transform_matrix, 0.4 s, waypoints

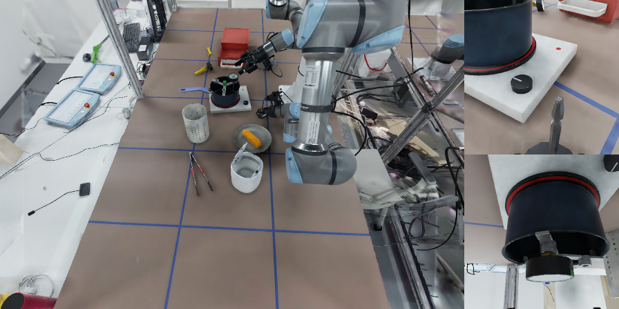R 386 -21 207, 84 26 -47, -29 96 2, 75. L 240 115 22, 48 -60 -64, -78 -63 0, 56. Camera 369 1119 1017, 3 -57 -82, -100 -4 0
right matrix: -0.455 -0.286 0.843 0.386 -0.122 0.958 0.259 -0.021 -0.882 0.015 -0.471 0.207; gripper: 0.075
left matrix: 0.402 -0.781 0.479 0.240 -0.501 -0.625 -0.599 0.115 0.767 0.001 -0.642 0.022; gripper: 0.056

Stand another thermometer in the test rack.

right matrix: -0.260 -0.736 0.625 0.434 -0.049 0.657 0.753 -0.033 -0.964 0.165 -0.207 0.315; gripper: 0.076
left matrix: 0.538 -0.722 0.436 0.271 -0.347 -0.661 -0.666 0.103 0.769 0.207 -0.605 0.120; gripper: 0.038
